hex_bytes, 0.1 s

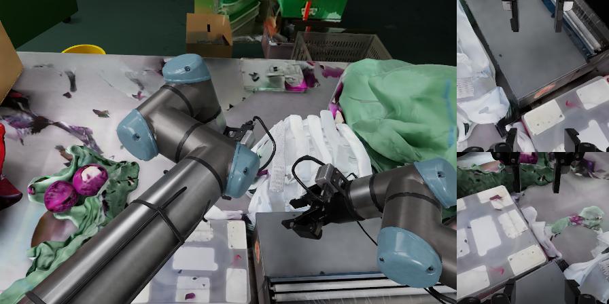R 193 616 334, -51 82 24, 43 1 90, 52. L 56 610 396, 33 93 -16, -43 0 -91, 51. Camera 902, 6 77 63, 100 -8 0

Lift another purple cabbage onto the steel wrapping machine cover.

8F97A58FA7F080A81767B6B084B7BC7FE7FF81D686
